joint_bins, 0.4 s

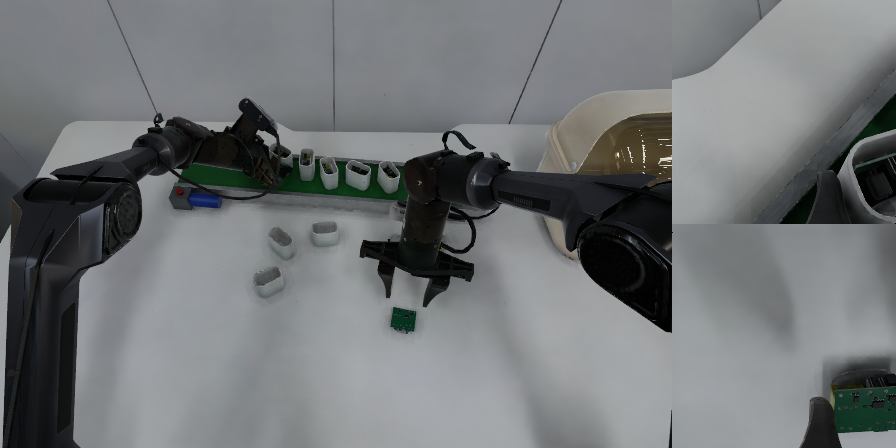R joints 32 125 -85 7 65 44, 296 -84 53, -26 6 -96, -27 -96 2, 52. L joints -5 144 -108 -61 37 93, 578 144 56, 47 -56 -68, -78 -62 -3, 48. Camera -13 33 677, 58 0 -82, -1 -100 0

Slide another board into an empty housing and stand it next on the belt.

128 128 128 128 128 128 137 128 128 128 129 127 128 161
